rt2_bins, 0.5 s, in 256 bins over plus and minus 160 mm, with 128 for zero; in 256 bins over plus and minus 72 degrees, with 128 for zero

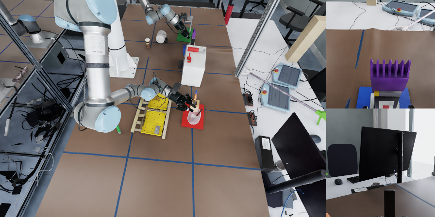R 577 -504 145, 85 -49 -18, -50 -87 0, 35. L 557 287 157, 71 0 -70, 1 -100 2, 59. Camera 422 -1125 1014, -3 57 -82, 100 8 1

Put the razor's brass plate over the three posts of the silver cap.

0 54 175 117 144 175 139 151 128 128 128 128 128 128 84
